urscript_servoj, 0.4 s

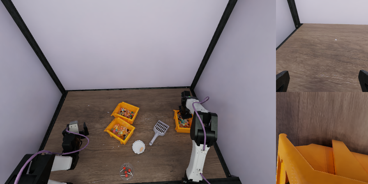R joints -10 125 94 -49 13 75, 441 -422 21, 12 -25 -96, -99 -8 -11, 26. L joints -4 89 13 62 -16 -2, 361 331 97, 95 21 -23, 20 -98 -5, 87. Camera -55 -30 873, 66 -5 -75, -5 -100 1
servoj([-0.1808, 2.1864, 1.6483, -0.8493, 0.2208, 1.3044]) # right
rq_move(181) # right
servoj([-0.0721, 1.5496, 0.2203, 1.0866, -0.2714, -0.0316]) # left
rq_move(1) # left

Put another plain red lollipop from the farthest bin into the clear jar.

servoj([-0.1828, 2.2165, 1.6588, -0.8669, 0.2087, 1.3034]) # right
rq_move(209) # right
rq_move(0) # left
